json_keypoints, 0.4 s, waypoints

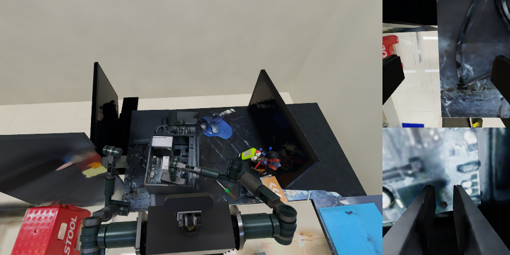R 324 92 33, 0 4 -100, -31 -95 -4, 16. L 433 425 136, 3 -1 -100, 1 -100 1, 80. Camera -122 2 1393, 56 -3 -83, -6 -100 0
{"right": {"points": [323.8, 87.4, 153.0, 329.2, 108.9, 33.7, 318.2, 75.1, 32.4]}, "left": {"points": [428.7, 426.2, 255.5, 433.3, 375.3, 136.0, 432.5, 475.2, 135.2]}}

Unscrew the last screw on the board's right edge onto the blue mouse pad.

{"right": {"points": [324.4, 87.1, 153.0, 327.0, 101.5, 33.5, 320.4, 82.2, 32.8]}, "left": {"points": [428.7, 426.2, 255.7, 433.3, 375.2, 136.2, 432.5, 475.2, 135.4]}}
